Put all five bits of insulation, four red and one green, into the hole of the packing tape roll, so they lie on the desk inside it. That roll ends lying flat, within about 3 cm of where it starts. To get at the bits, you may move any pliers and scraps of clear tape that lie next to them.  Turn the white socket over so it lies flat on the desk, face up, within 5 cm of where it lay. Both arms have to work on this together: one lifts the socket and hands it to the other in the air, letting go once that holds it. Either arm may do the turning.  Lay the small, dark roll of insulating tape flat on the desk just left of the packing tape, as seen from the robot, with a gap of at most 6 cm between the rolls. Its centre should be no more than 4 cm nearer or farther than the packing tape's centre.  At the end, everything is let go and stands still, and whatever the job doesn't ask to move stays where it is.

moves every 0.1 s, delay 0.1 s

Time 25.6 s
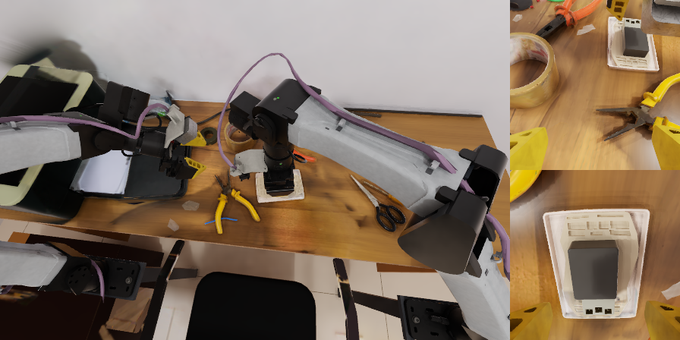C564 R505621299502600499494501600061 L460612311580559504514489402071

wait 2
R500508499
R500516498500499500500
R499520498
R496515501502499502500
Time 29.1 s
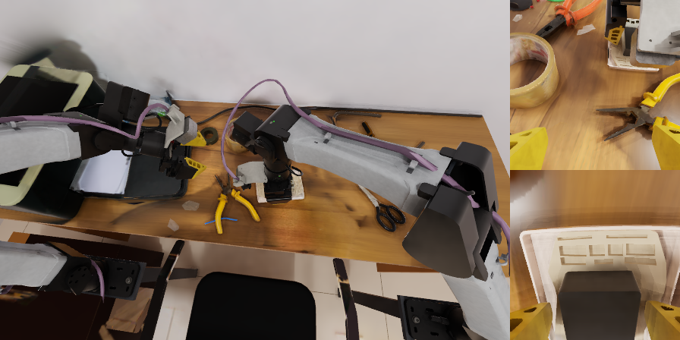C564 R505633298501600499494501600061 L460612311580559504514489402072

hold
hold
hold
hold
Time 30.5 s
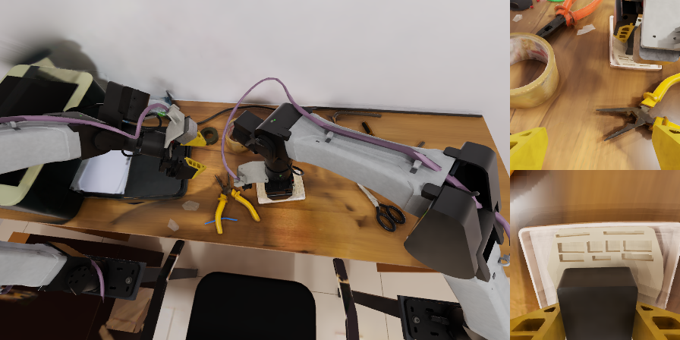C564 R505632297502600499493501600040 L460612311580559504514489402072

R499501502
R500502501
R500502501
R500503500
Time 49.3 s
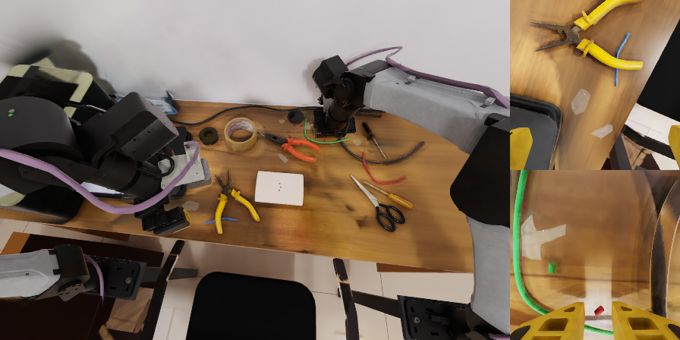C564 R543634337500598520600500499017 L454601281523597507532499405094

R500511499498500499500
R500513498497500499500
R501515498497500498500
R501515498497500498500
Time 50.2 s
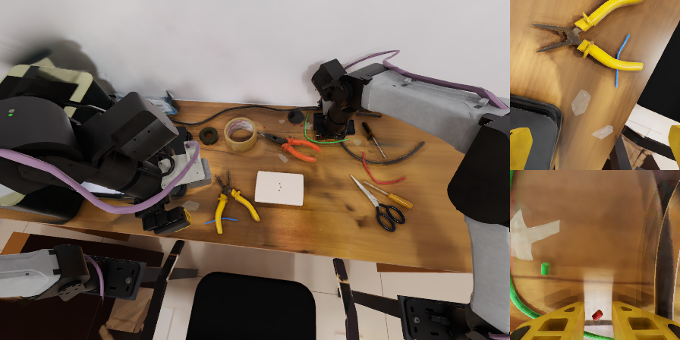C564 R543635337501598519600500499011 L455601281524597507532499405094

R500503500499500499495
R500498500500500500495
R499484503503500501495
R498470504506500502495
R494455506510499504495
R490439508513498506495
R477436508517494507495
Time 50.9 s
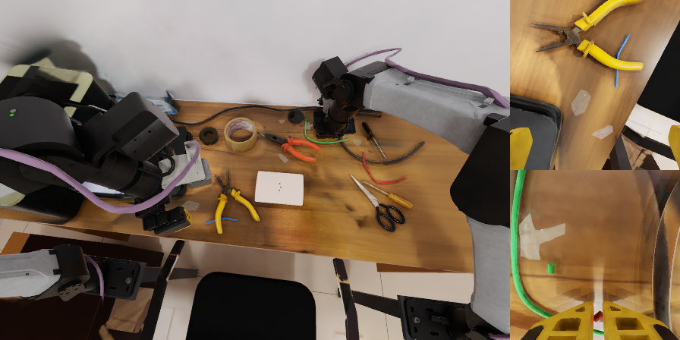C564 R543632338499598522600501499005 L455601281523597507532499405094

R465441508519490508495
R445456506520483508495
R432469504520479507495
R425475504521476507495
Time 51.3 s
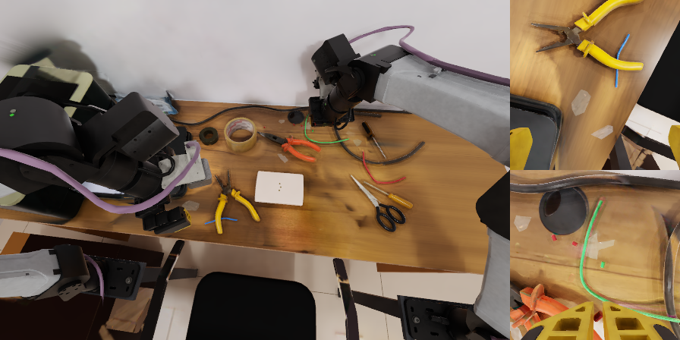C564 R533619339490593536599507510005 L455601281523597507532499405094

R423474506522476508495
R424475509523476508495
R424476510523476508495
R422479511523476508495
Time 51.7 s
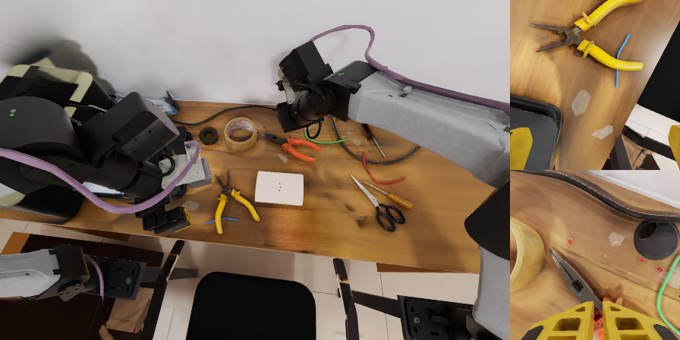C564 R511614338475584548593508536005 L455601281523597507532499405094

R419480511523475509495
R423482510521476509495
R428482509520477508495
R445490508515483506495
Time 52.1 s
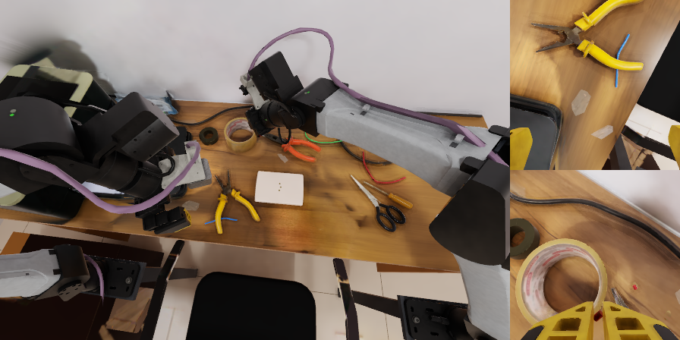C564 R489612340458573553581504558005 L455601281523597507532499405094

R461498505511487504495
R477508503506492502495
R484514503503495501495
R487514503502497501495
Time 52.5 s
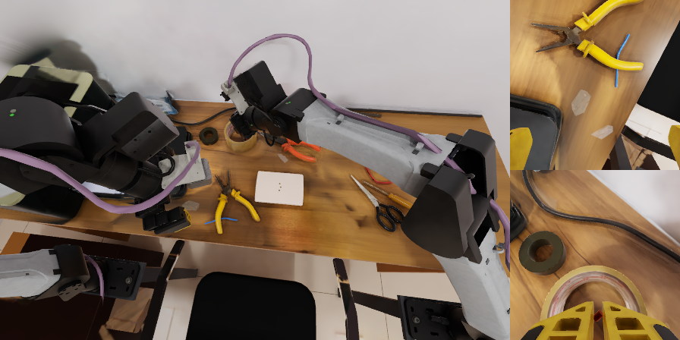C564 R480615341451570553574500568005 L455601281523597507532499405094

R488513503501498502495
R489507503501498502495
R489504503502498503495
R489501503502499503495
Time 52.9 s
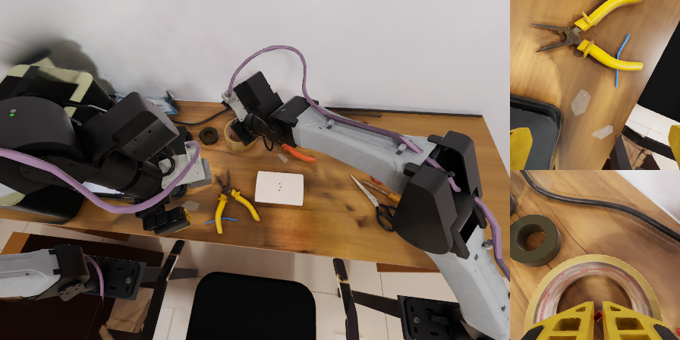C564 R480622340453572551573499568005 L455601281523597507532499405094

R489500503502499503495
R489501503502499503495
R489501503502499503495
R489500503502499503495
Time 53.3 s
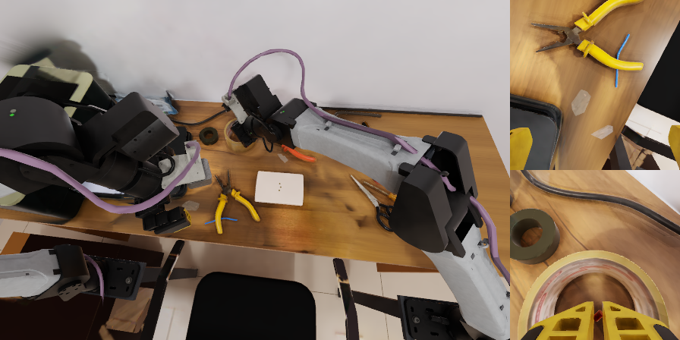C564 R480624340453573550573499569005 L455601281523597507532499405094

R489499503502499503495
R489497503502499503495
R490497502502499503495
R490497502502499503495
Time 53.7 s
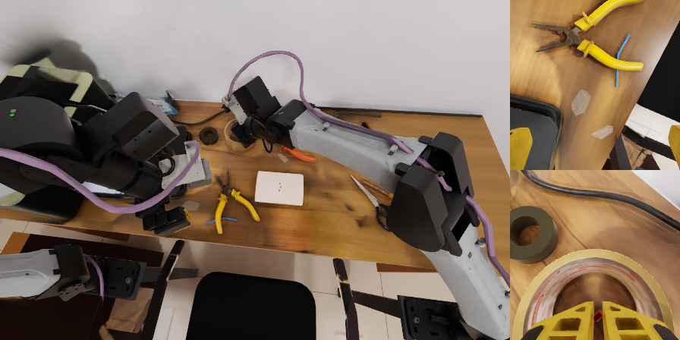C564 R479625341453573550573499569005 L455601281523597507532499405094

R490496502502499503495
R491496502502499503495
R491496502502499503495
R491496501502499503495
R492496501502499503495
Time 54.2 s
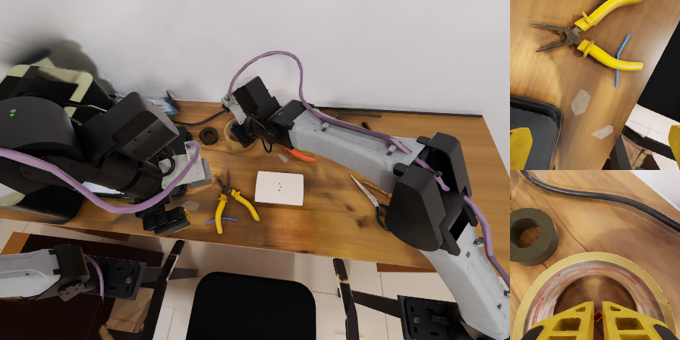C564 R479625341453572550573500569005 L455601281523597507532499405094

R494496500
R497497501
R500498501
hold
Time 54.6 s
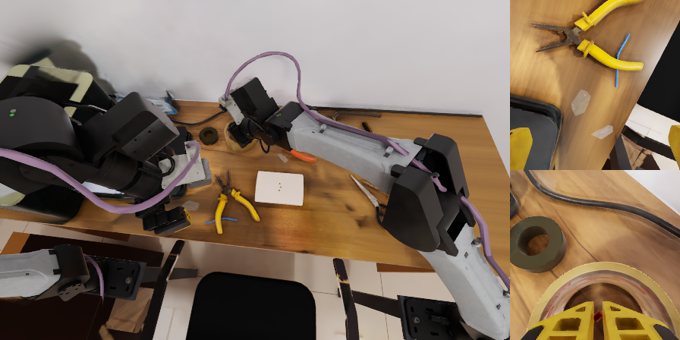C564 R477625341451571551572500570005 L455601281523597507532499405094

hold
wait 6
R501501500500500499514
R501501499500500499506
hold
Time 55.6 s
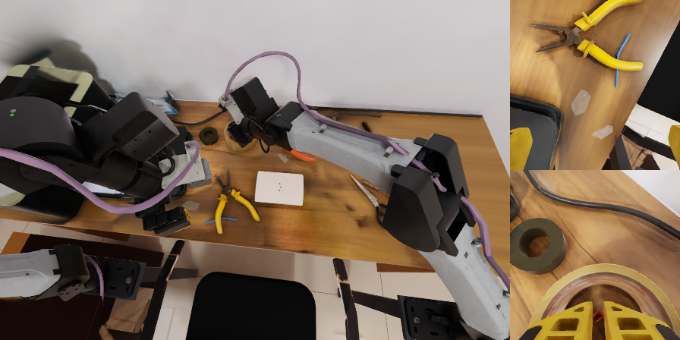C564 R476624341450570551572500570011 L455601281523597507532499405094

hold
hold
hold
hold
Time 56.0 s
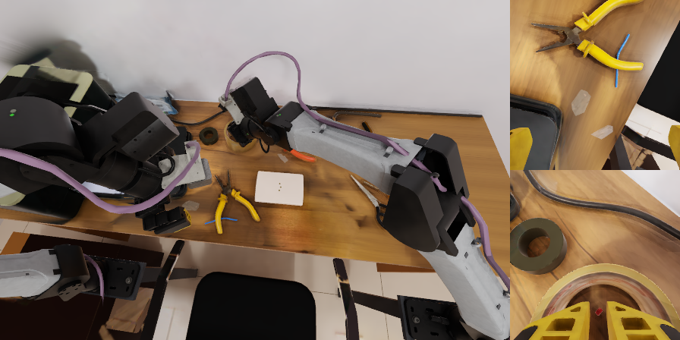C564 R476624341450570551572500570011 L455601281523597507532499405094

R500486500501500501500
R500471501503500503500
R501454502505500505500
R502438503507500507500
R517440504505500505500
R532450505503501502500
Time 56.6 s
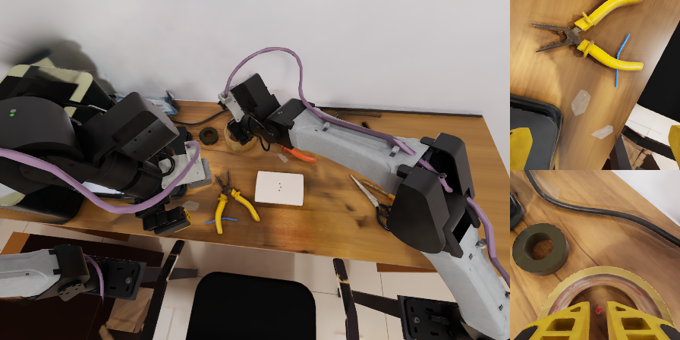C564 R477619341449569552572500570011 L455601281523597507532499405094

R554475508498502497507
R568497511494502493507
R573510510491502490500
R572513507490500490500
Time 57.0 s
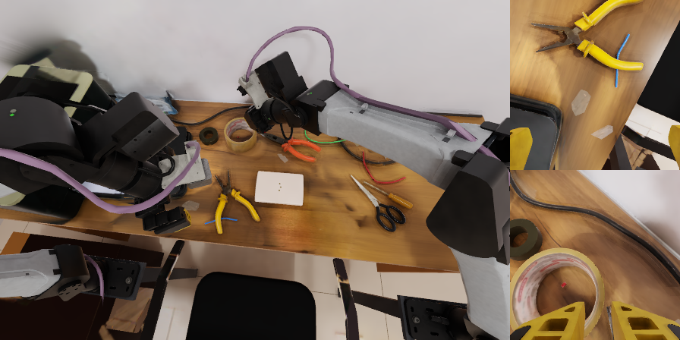C564 R493615344454572552574500567017 L455601281523597507532499405094

R568510503490499490500
R566506500490498490500
R560501500492498491500
R555500499493498492500
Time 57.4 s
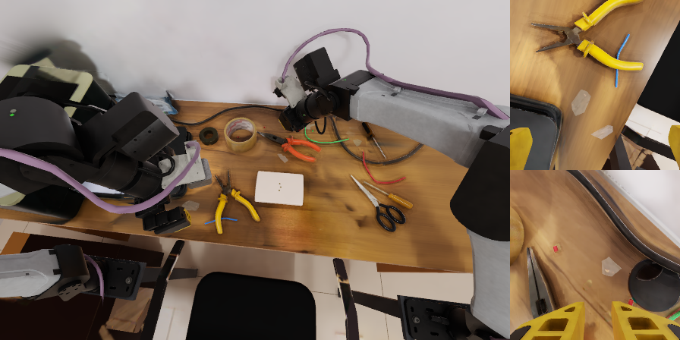C564 R517624347465583543577499564017 L455601281523597507532499405094

R542501497494497494500
R531501495494497495500
R518501494495497497500
R512503494496497498500
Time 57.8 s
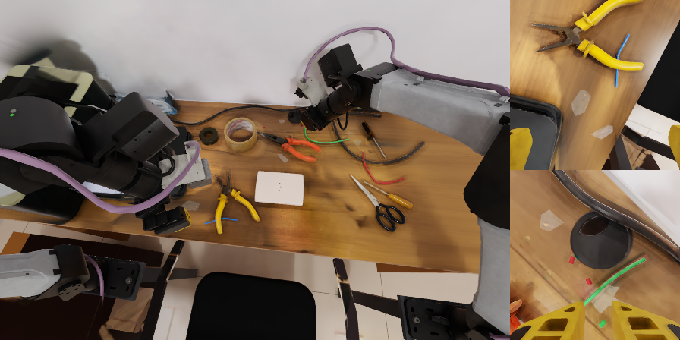C564 R532627348472588537577498564017 L455601281523597507532499405094

R506504494496497499500
R505506495496498499500
R505508495496499499500
R504509496496499499500
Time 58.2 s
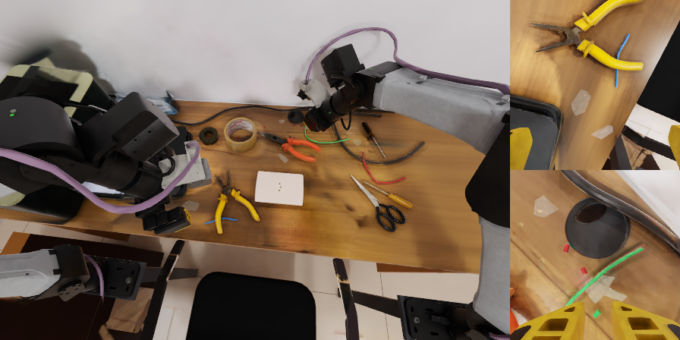C564 R533628347473590535576498565017 L455601281523597507532499405094

R504510496496499499500
R504512495496499499500
R503514496495499499500
R503516495495499499500
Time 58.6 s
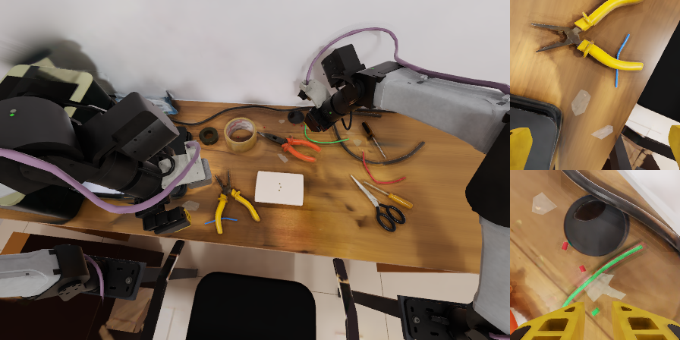C564 R534628347473590535576498565017 L455601281523597507532499405094

R503515495495499499500
R503511496496499499500
R503509497496500500500
R502508497497500500500
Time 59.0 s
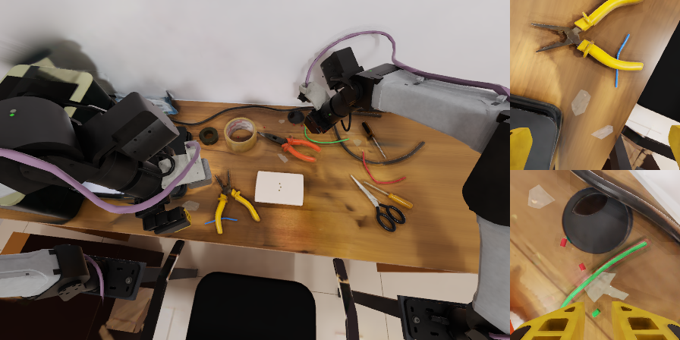C564 R534630346473590533576498565017 L455601281523597507532499405094

R502508497497500500500
R502508497497500500500
R502508497497500500500
R502507497
R501503498
hold
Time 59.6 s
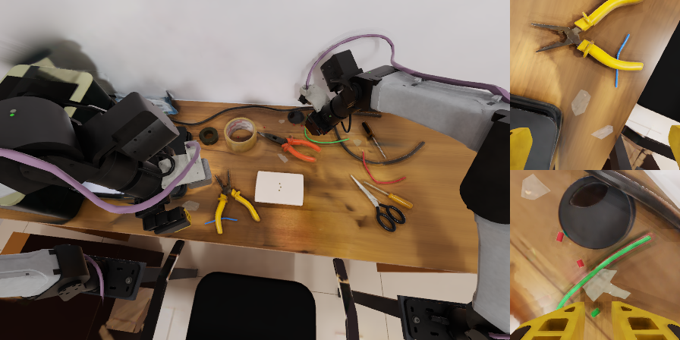C564 R535632346473591531576500565017 L455601281523597507532499405094

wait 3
R500504499499500499500
R500509498498500499500
R500512497
R500513497498500498500
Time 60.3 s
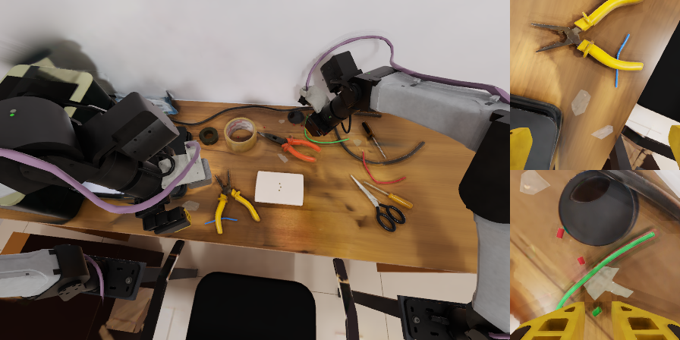C564 R535633345474592530576500565017 L455601281523597507532499405094

R500512498498500499500
R500511498498500499500
R500513498
R500516497497500498500
R500516497497500498500
R501516497497500498500
R500512498498500499482
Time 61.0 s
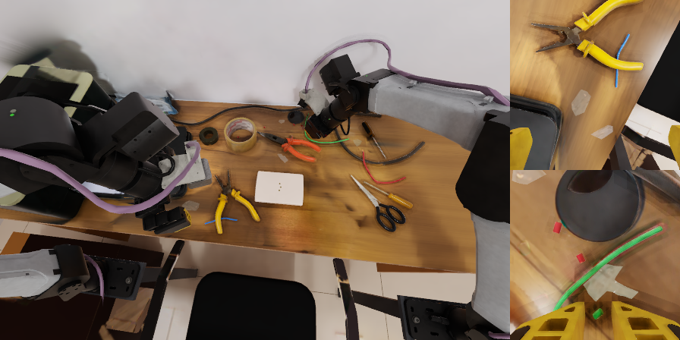C564 R535635345474592529576501565017 L455601281523597507532499405094

R500509499499500499482
R499504498499499499495
R499499499500499500495
R498485501503499501495
R497471502505500502495
R493455504509500504495
R489439506512499506495
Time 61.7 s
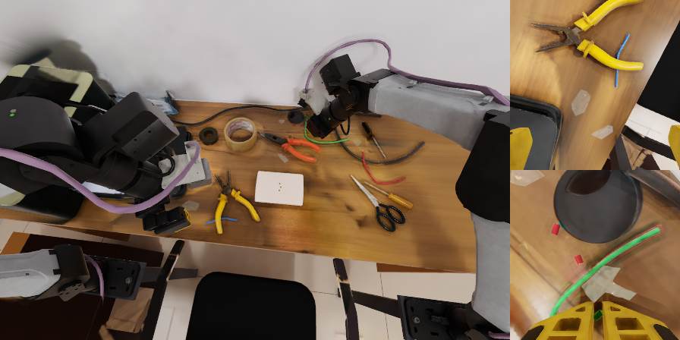C564 R535635345474592529576500565005 L455601281523597507532499405094

R474432505515499508495
R461433504516499510495
R441445500516499512495
R428455498515499513495
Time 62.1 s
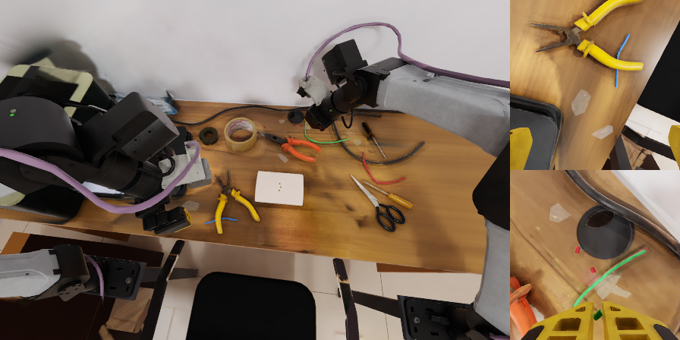C564 R529624345469588536575499566005 L455601281523597507532499405094

R423458500516500514495
R423457504516501515495
R424460507516502515495
R425468507515503515495
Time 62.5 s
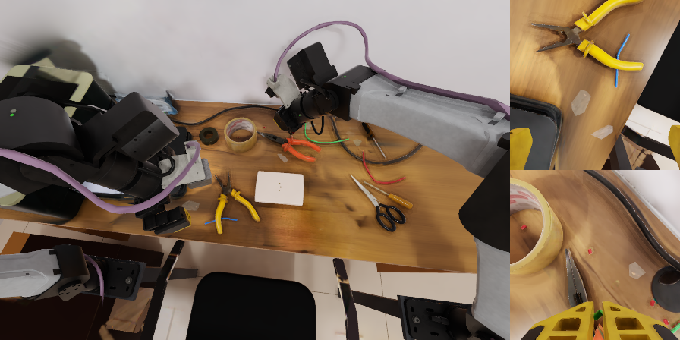C564 R506616342458580543571500570005 L455601281523597507532499405094

R429478505513503513495
R432482503512503513495
R448487505509503510495
R464492507507504508495
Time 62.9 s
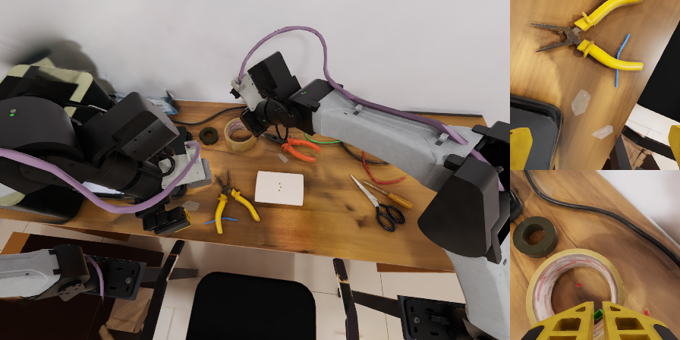C564 R484613340449571549570500572005 L455601281523597507532499405094

R480500508505504505495
R490507509503504502495
R493509508503504501495
R494508508502503501495
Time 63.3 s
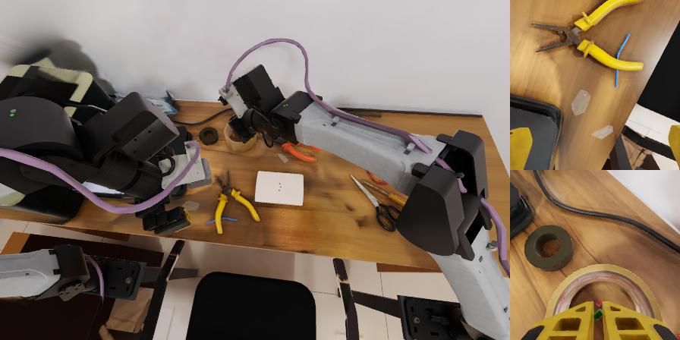C564 R478618340449570549570501571005 L455601281523597507532499405094

R495504508503503502495
R495500508503503502495
R494496507504503503495
R494496507504503503495
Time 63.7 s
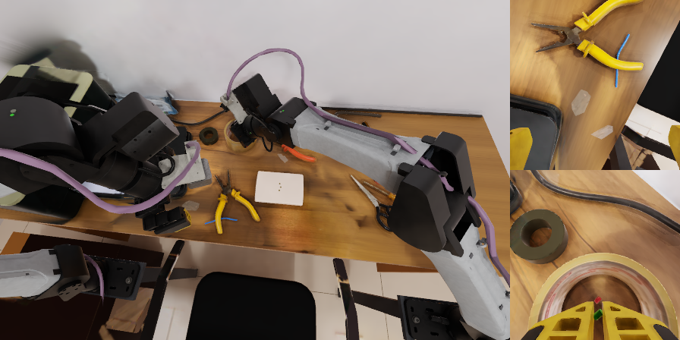C564 R478624340451573548570501571005 L455601281523597507532499405094

R494496507504503503495
R495498507503502502495
R496500507503502502495
R496500506503502502495
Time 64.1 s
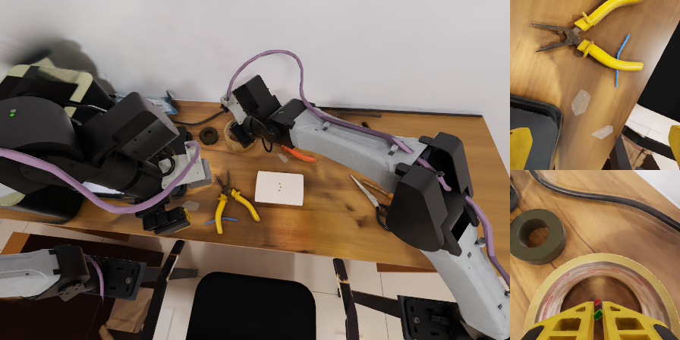C564 R478625340451573548571501571005 L455601281523597507532499405094

R495496506503502502495
R495495505503502502495
R495495505503502502495
R495495505503502502495
R495495505503502502495
R495495506503502502495
R496495505503502502495
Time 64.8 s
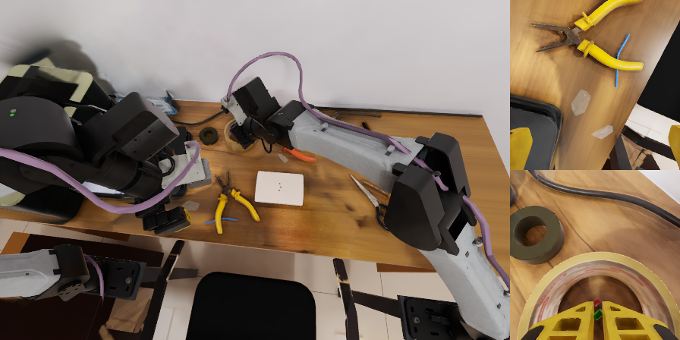C564 R478626340451573549571501570005 L455601281523597507532499405094

R496494504502501502495
R497494502
R497494501
R498496501
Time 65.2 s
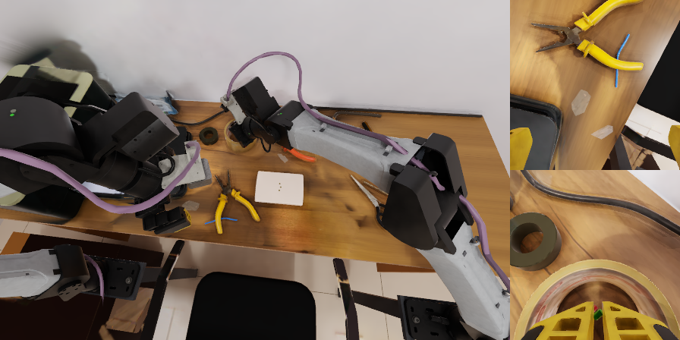C564 R478626342451571550572500569005 L455601281523597507532499405094

R498497500
R499498500
hold
hold
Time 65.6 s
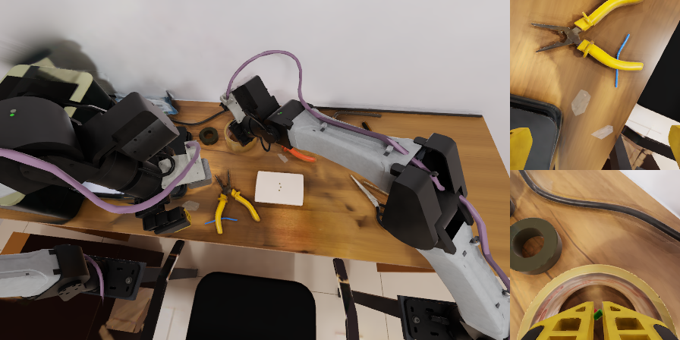C564 R477625342451571551572500569005 L455601281523597507532499405094

hold
R500500499500500500514
R500500499500500500506
hold
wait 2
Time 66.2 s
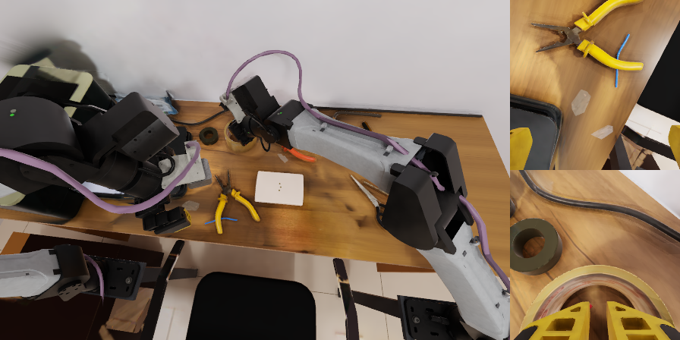C564 R477625342451571551572500569011 L455601281523597507532499405094

hold
hold
R500487500502500501500
R500473500503500503500
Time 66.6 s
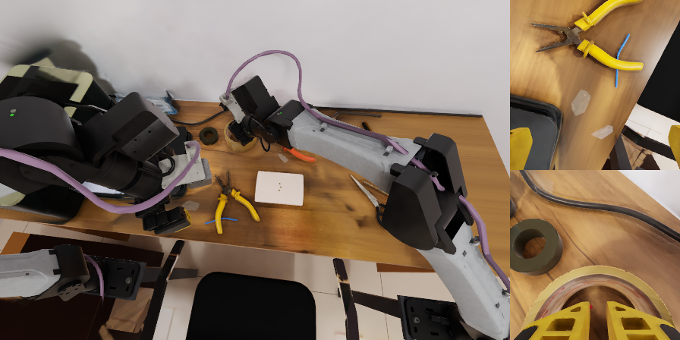C564 R477624342451570551572500569011 L455601281523597507532499405094

R501456501505500505500
R502440502507500507500
R516440505507496505500
R530446509506493502500
R549469512502488497500
R565490518500485493500
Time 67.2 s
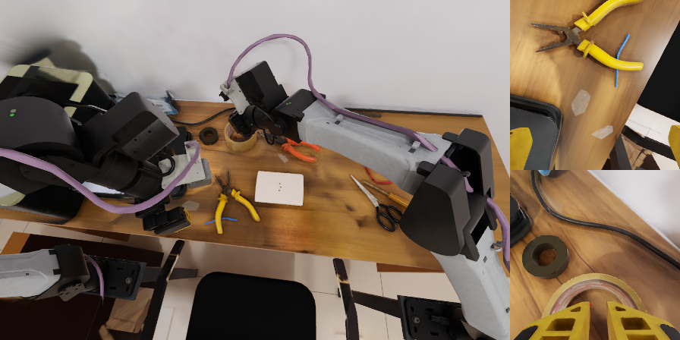C564 R480613342447567552570500572011 L455601281523597507532499405094

R574506517497483489500
R573512511496480487500
R567509504496478488500
R562508500495476488500
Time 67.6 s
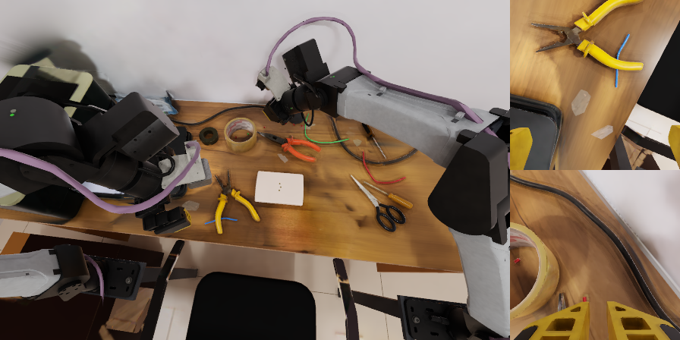C564 R504618352449574544562496579011 L455601281523597507532499405094

R551509497495478490500
R542510496495481492500
R529520493494485493500
R520530488491488494500
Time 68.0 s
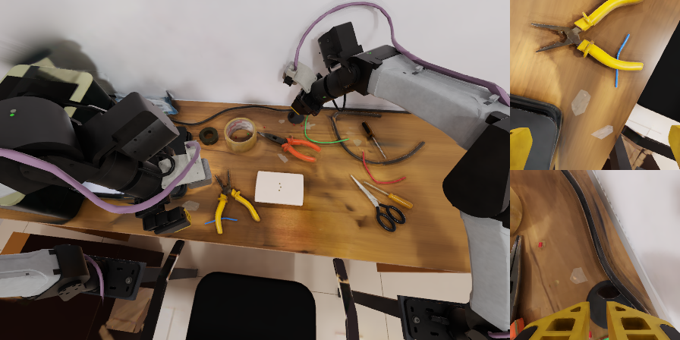C564 R521618355450579536549491587011 L455601281523597507532499405094

R512530487491490495500
R508524488492493497500
R505516491493495499500
R504512493494496500500
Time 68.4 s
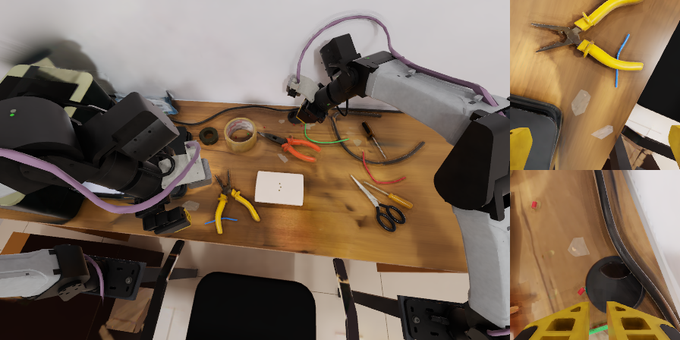C564 R524627353453584527542494591011 L455601281523597507532499405094

R504510494495497500500
R504511494495497500500
R505511494495498500500
R505511494495498500500
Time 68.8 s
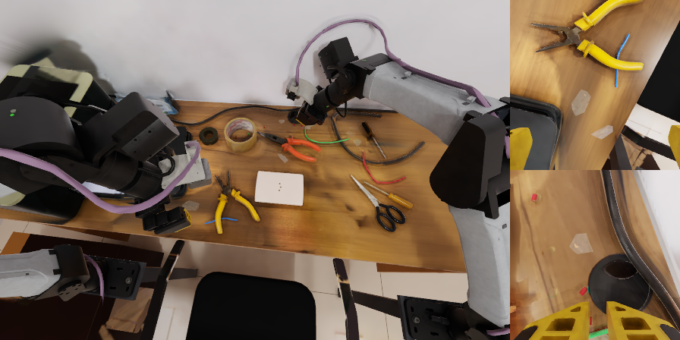C564 R524629352453585525540495591011 L455601281523597507532499405094

R505511494495498500500
R505511494495498500500
R505509494495499501500
R504508494495499501500
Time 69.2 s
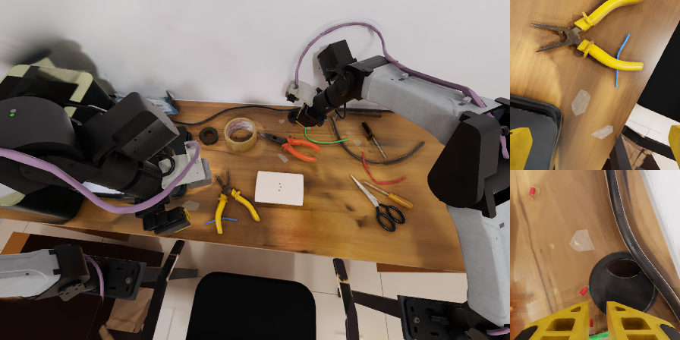C564 R524630352453585524540496592011 L455601281523597507532499405094

R504506494495499501500
R504506494495499501500
R504506494495499501500
R504506495495499501500
R504506495496499501500
